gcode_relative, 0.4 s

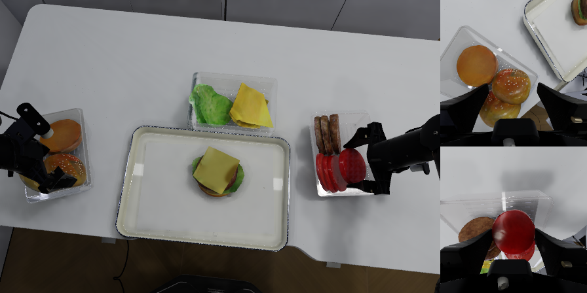R 383 -260 65, 2 34 -94, -100 -8 -5, 82. L 309 367 80, 10 -28 -96, -60 -79 16, 98. Camera 156 11 759, 33 3 -95, 11 -99 1

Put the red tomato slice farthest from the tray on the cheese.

T1 G91 G1 X0.9 Y1.9 Z38.6 A-1.5 B-5.7 C0.4 S78.1
T2 G91 G1 X-0.3 Y-0.7 Z-3.1 A0.0 B-0.1 C0.0 S98.7
